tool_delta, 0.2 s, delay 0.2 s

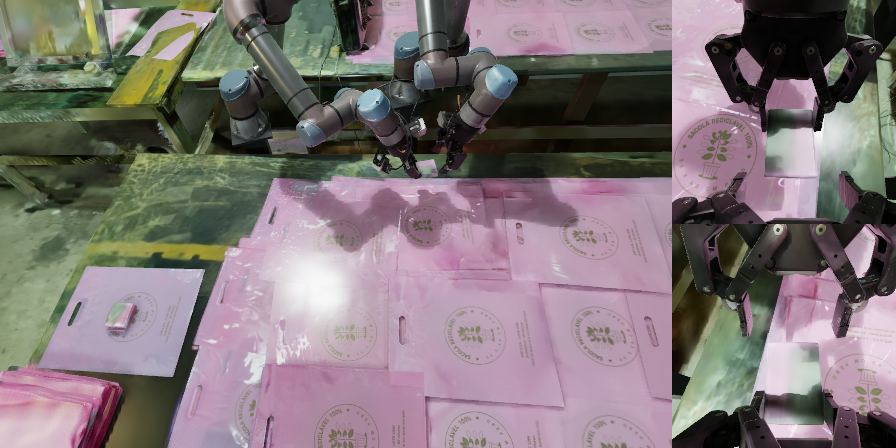R 150 937 830, 41 91 4, 10 0 -100, 57. L 221 922 838, -42 91 -4, -9 0 100, 87. Camera 1051, -9 82 56, 99 10 0

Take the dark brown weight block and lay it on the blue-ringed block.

R369535436490501521460 L462500413500500500501
